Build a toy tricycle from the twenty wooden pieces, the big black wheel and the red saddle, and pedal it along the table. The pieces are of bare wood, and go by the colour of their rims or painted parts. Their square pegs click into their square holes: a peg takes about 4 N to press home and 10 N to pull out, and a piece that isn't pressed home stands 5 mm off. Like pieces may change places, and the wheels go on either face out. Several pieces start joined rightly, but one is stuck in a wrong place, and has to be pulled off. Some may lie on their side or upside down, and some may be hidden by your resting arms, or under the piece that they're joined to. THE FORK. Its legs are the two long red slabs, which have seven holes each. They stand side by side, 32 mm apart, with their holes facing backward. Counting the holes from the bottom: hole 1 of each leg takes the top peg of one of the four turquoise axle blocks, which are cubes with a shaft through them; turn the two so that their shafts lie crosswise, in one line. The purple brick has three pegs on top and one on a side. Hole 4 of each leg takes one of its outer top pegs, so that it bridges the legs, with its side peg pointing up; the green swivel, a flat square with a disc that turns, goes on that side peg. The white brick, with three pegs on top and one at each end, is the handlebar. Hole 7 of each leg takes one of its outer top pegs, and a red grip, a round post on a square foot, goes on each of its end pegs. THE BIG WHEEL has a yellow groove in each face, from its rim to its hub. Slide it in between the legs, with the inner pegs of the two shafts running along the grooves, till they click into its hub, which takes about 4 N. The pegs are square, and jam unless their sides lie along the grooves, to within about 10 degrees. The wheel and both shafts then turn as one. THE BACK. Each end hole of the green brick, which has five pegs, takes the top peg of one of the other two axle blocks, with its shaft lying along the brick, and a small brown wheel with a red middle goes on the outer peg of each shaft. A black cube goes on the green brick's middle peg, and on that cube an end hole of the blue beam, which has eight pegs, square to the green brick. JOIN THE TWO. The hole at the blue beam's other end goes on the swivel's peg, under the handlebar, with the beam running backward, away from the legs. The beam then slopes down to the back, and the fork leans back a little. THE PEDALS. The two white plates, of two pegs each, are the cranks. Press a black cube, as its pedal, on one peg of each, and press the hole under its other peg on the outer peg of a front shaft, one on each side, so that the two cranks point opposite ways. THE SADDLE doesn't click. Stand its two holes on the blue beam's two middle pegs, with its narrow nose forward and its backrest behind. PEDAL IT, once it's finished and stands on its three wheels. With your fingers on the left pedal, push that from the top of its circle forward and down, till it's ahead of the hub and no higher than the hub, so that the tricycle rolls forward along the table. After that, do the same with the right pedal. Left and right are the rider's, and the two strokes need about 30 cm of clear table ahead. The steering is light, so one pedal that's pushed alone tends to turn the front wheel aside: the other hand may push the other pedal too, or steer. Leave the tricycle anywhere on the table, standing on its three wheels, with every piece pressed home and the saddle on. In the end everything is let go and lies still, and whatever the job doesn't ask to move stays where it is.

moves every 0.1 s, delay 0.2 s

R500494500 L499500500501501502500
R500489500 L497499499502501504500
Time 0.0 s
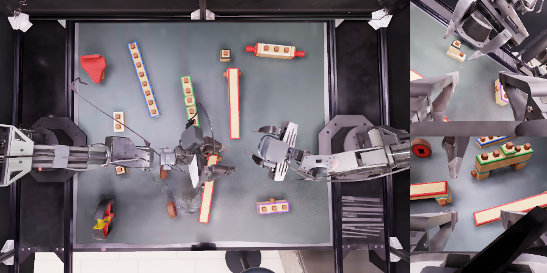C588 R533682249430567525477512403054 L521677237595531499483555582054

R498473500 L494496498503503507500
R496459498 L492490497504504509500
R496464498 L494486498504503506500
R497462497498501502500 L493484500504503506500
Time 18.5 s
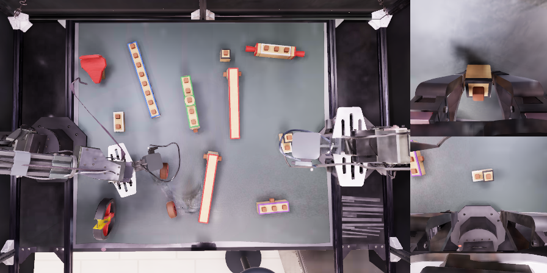C588 R571650245501600500501500400054 L436711228475597495475499597031

L501480511500489499490
L502485517499484499490
L501491521499480499490
L497495522499478500490
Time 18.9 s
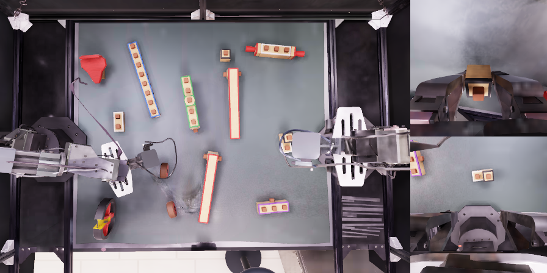C588 R571650245501600500501500400054 L434705229475597494470498596031

L495496522500478500490
L494497522500478501490
L495497522499478501490
L495497523499478501490
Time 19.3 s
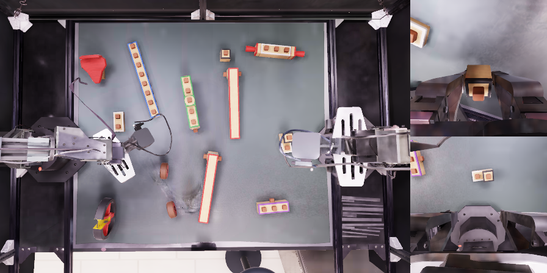C588 R571650245501600500501500400054 L434702236479597488448500585031

L495497523499478501490
L495497523499478500490
L494497522500478500490
L494497523500478501490
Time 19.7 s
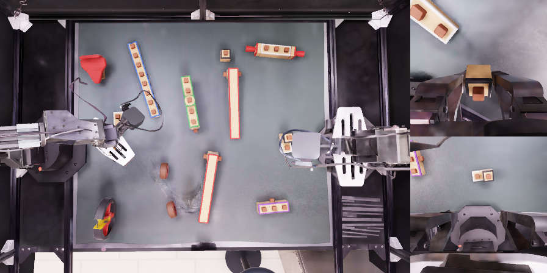C588 R571650245501600500501500400054 L433700244484597482426500567031

L495497522499478501490
L494497522499478501490
L494498522499478500490
L494497522499478500490
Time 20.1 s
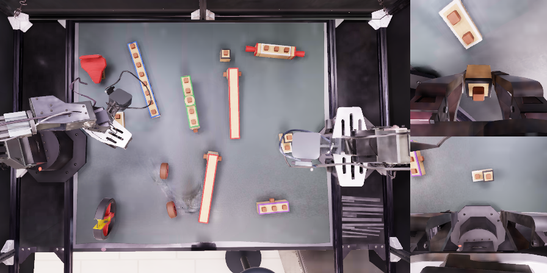C588 R571650245501600500501500400054 L431699252489597479411500545031

L494498521499479501490
L495498519499481501490
L496499514499485501490
L497499512499488500490
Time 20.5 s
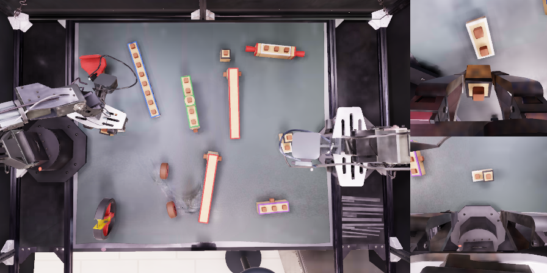C588 R571650245501600500501500400054 L429697259495597476402501521031

L498499511499490500490
L498499511499490500490
L498499510499490501490
L499499509500492500490
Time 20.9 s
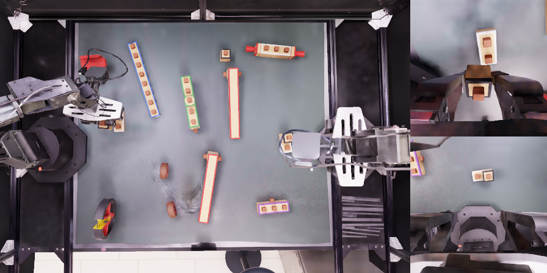C588 R571650245501600500501500400054 L428697262499597476400501509031

L500499509500493500490
L500499509499493500490
L501499507499495500490
L501500505500496500490
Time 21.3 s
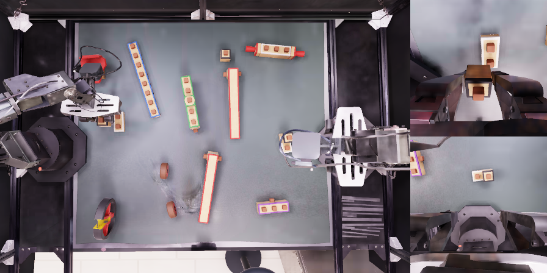C588 R571650245501600500501500400054 L427696265501597475400500499031

L502500504
L502500504
L502500503
L502500503
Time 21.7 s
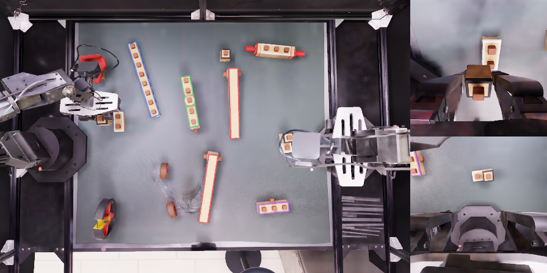C588 R571650245501600500501500400054 L427696265501597475400500496031

L502500503
L502500503
L502500503
L502500503
L502500503
L502500503
L502500503
L501500503
L502500503
L502500503
L502500503
L502500503
L502500503
L502500503
L501500503
L502500503
L501500502
L501500502
L501500502
L504502504
L508503506498499500490
L512505508
L513506510498499500490
L513506509
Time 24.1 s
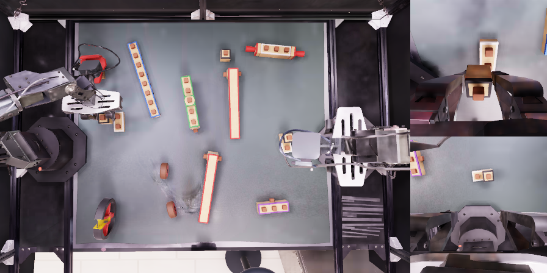C588 R571650245501600500501500400054 L428697267502597475400500494031

L508504506
L506505504
L504507503499500500490
L504505503
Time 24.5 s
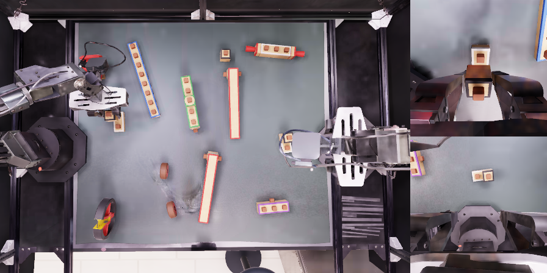C588 R571650245501600500501500400054 L432698269502596473400500493031

L502506502
L502507503
L501507502
L500506501
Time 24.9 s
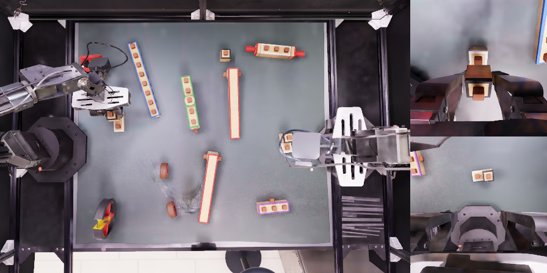C588 R571650245501600500501500400054 L432700269502596473400500493031

L499506500
L498505499
L497504499
L497504499
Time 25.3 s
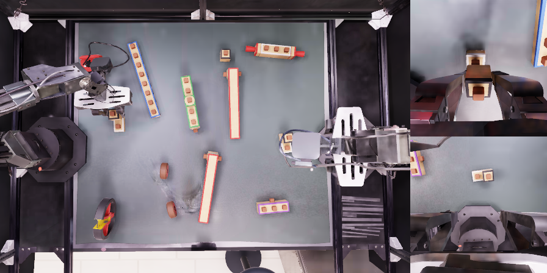C588 R571650245501600500501500400054 L433701270502596473400501493031

L497504499
L497504499
L497503499
L496503498
L498502499
L498501499
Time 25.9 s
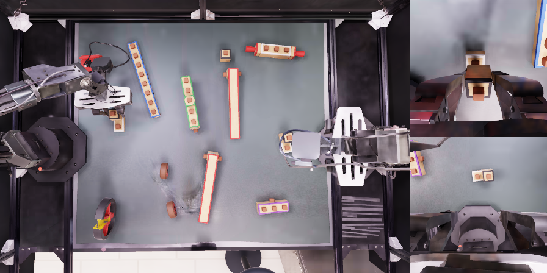C588 R571650245501600500501500400054 L433702270502596473400501493031

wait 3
L498501499
L498501499
L497501499
hold
hold
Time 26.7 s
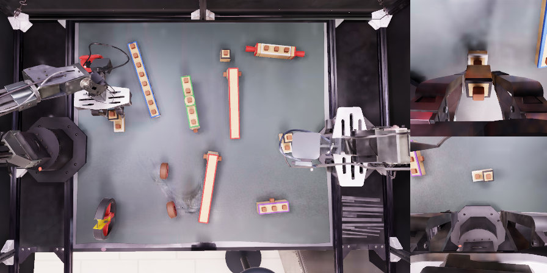C588 R571650245501600500501500400054 L432702269502596472400500494031

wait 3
L501501501
L501503501
L501505500
L501506500
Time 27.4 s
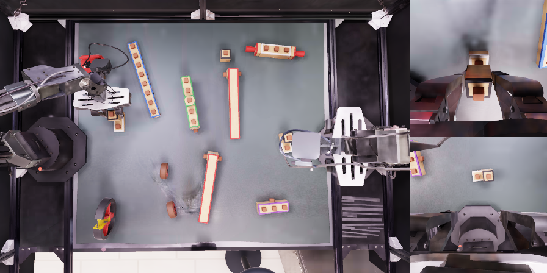C588 R571650245501600500501500400054 L432703269502596473400500494031

L500507499
L500508500
L500506499
L500505499
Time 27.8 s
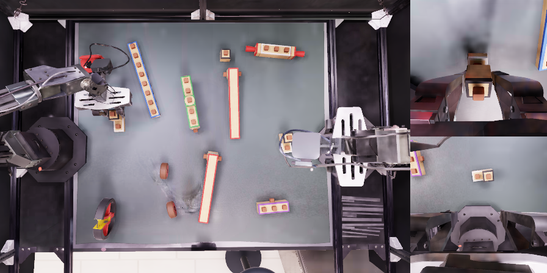C588 R571650245501600500501500400054 L433704270502596473400501493031

L498504498
L498504498
L499503499
L499502499
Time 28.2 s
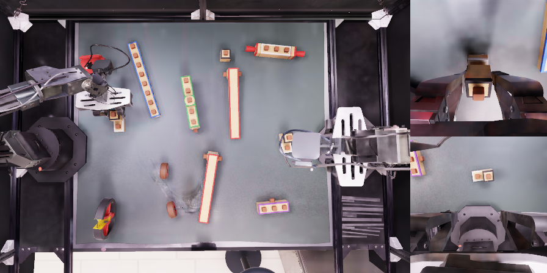C588 R571650245501600500501500400054 L432705269502596473400501494031

L499502499
hold
L499502499
L499502499
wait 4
L500502500
L499502500
L499502500
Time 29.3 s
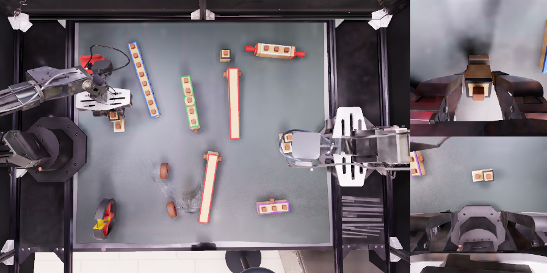C588 R571650245501600500501500400054 L432706269502596473400500494031

L499501499
hold
hold
hold
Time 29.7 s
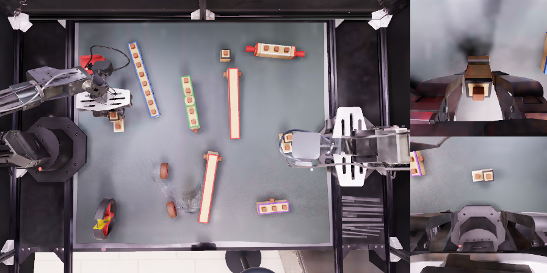C588 R571650245501600500501500400054 L432706269502596473400500493031

hold
L500502500
L501503500
L500505500
L500505500
L500505499
L500505500
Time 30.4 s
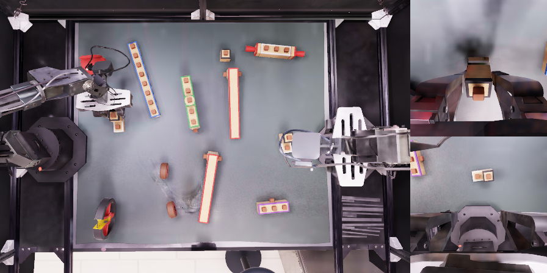C588 R571650245501600500501500400054 L432707269502596473400500493031

L500505499
L500506499
L500500500
hold
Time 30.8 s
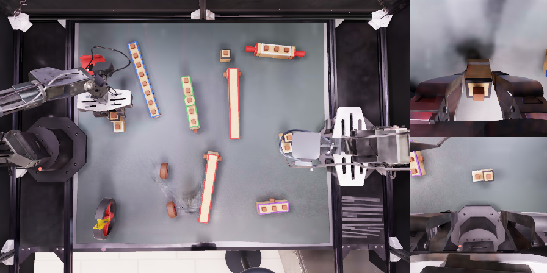C588 R571650245501600500501500400054 L432708269502596473400500493031

hold
hold
L500501500500500500518
L500501500500500500518
L500501500500500500515
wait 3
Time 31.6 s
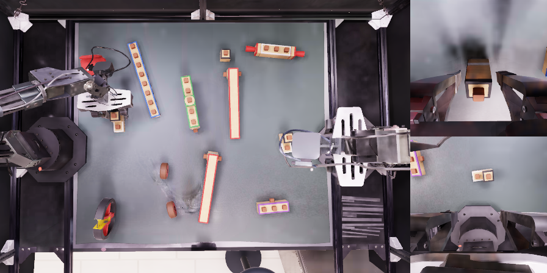C588 R571650245501600500501500400054 L432708269502596473400500493047

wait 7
R496501501500498500469 L500496501
R492503502501495500469 L500492502
R482507505502490499481 L500482505
R475509507503485498500 L503472510
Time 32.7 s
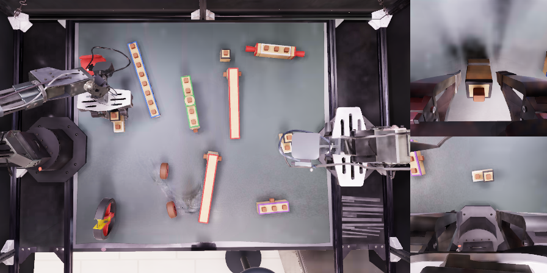C588 R571650245502600500503500400034 L432708269502596472400500493047

R470511509503483498500 L504462512501499499507
R468511511503482498500 L504456511502499499507
R477507509503488499500 L503466508
R477507509503488500500 L509467507
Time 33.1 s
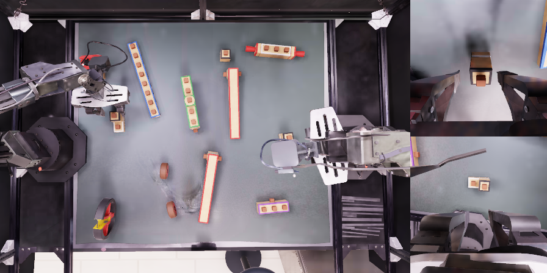C588 R563655247505600504522502402024 L431700271501596471400499494051

R474509509503485499500 L516464508501499498500
R479506507502488500500 L515470506
R480505507502489500500 L525479507500499498500
R478505508502488500500 L535485507500498499500
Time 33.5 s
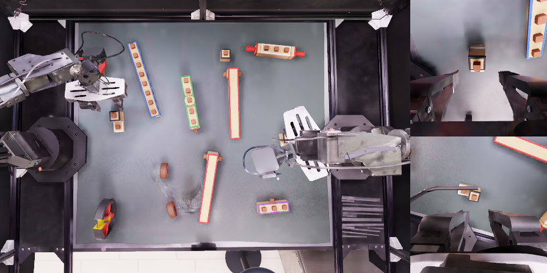C588 R555658249507600507537504407024 L433690272501596471400499493053

R478506508503488499500 L538488506
R478506508503488500500 L541492506499499499500
R477505508503488500500 L544494507499499498500
R477505508502487500500 L545495507499498498500
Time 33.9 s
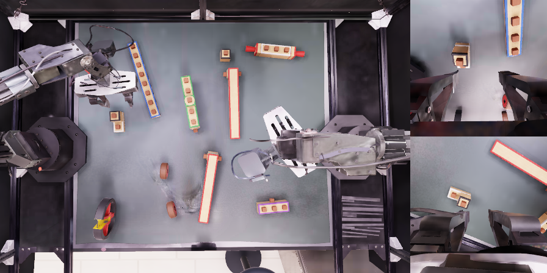C588 R548662252508599511553505415024 L442686275502595470400499491053

R477506509502487499500 L547494507499498498500
R477506508503487500500 L547495506499498499500
R477505509503488500500 L546494506499498499500
R477505508503487500500 L547493506499499498500
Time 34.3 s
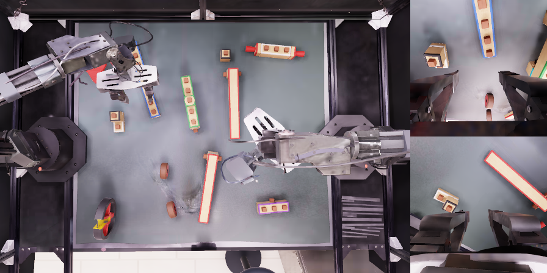C588 R541665253508599514565506424024 L454686278503595468401499488053

R477505508502487500500 L547493506498499498500
R477504508502487500500 L546493505498498498500
R476504509503486500500 L546493505
R474505509503486500500 L548492504499498498500
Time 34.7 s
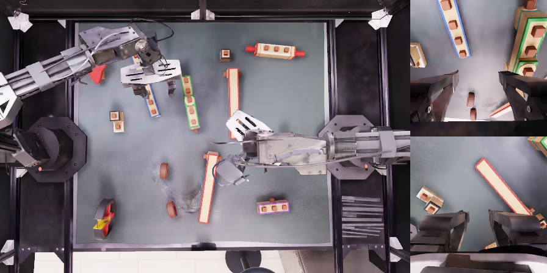C588 R533669256508598518577506436024 L469686281504594465401498486053

R477504508503487500500 L542491503
R475505509503486499500 L533490501
R470505511503483500500 L528490501500500497500
R467508512503481499500 L519489499
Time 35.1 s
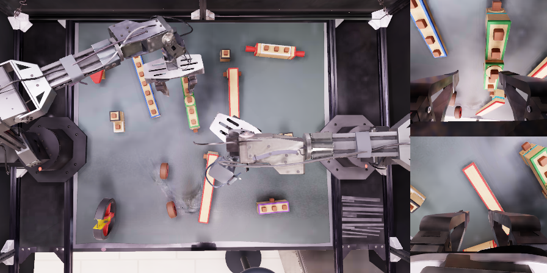C588 R524673258507597523588505453024 L484687284504593463402498482053

R466507512504480500500 L512489498
R466507512504481500500 L507490497
R466507512504481499500 L507489497
R467505512504481499500 L506489497
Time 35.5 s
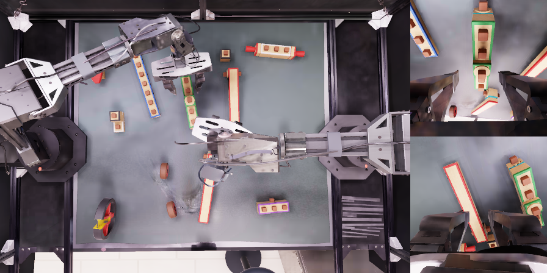C588 R513678261504596527597503476024 L488687285505592462402498482053

R471503511503483500500 L506489497
R477500509502487501500 L506490496
R481498508502490501500 L506490496
R484497507502492501500 L506490496
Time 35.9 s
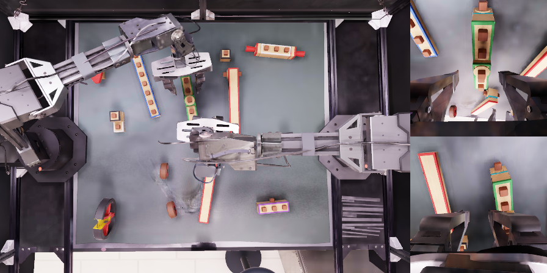C588 R504683264501595531600500497024 L488687285505592462402498482053

R486496507502493501500 L506489496
R488495506502494502500 L506489496
R489493505501494502500 L505490497
R491492504501496502500 L505490498
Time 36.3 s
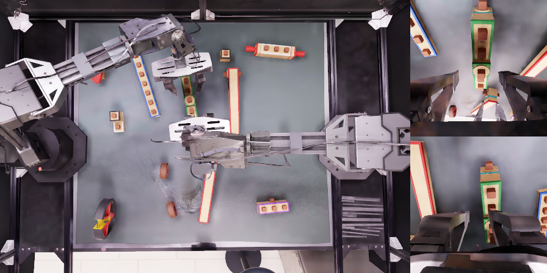C588 R498686266499595533600498509024 L488687284505592462402498482053

R492492505501496502500 L505490498
R492492505501496502500 L503491499
R492492505501496501500 L503493499
R495491505 L502493498
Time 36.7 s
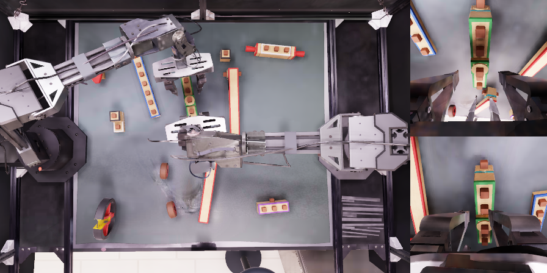C588 R495687267497594533599498515024 L489686284505592462402499482053

R497490504 L502492499
R499489503 L502493500
R499488503 L502493500
R499488503 L502494499
